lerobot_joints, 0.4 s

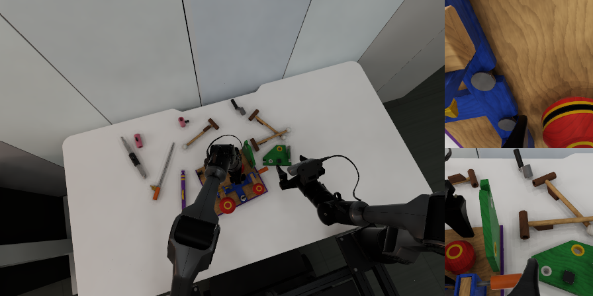R joints 42 105 -25 56 -44 -16, 303 -157 149, 82 2 -58, 3 -100 0, 80. L joints -41 141 -100 -18 51 -108, 371 -2 36, -3 -25 -97, 99 -12 0, 72. Camera 197 119 916, 29 -10 -95, -33 -94 0
{"right_j1.pos": 41.8, "right_j2.pos": 105.4, "right_j3.pos": -24.8, "right_j4.pos": 56.0, "right_j5.pos": -44.0, "right_j6.pos": -16.3, "right_grip.pos": 80, "left_j1.pos": -40.7, "left_j2.pos": 141.3, "left_j3.pos": -100.1, "left_j4.pos": -17.6, "left_j5.pos": 51.0, "left_j6.pos": -108.2, "left_grip.pos": 72}

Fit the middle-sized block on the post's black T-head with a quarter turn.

{"right_j1.pos": 41.8, "right_j2.pos": 105.4, "right_j3.pos": -24.8, "right_j4.pos": 56.0, "right_j5.pos": -44.0, "right_j6.pos": -16.3, "right_grip.pos": 80, "left_j1.pos": -40.7, "left_j2.pos": 141.3, "left_j3.pos": -99.9, "left_j4.pos": -17.6, "left_j5.pos": 50.8, "left_j6.pos": -108.1, "left_grip.pos": 16}
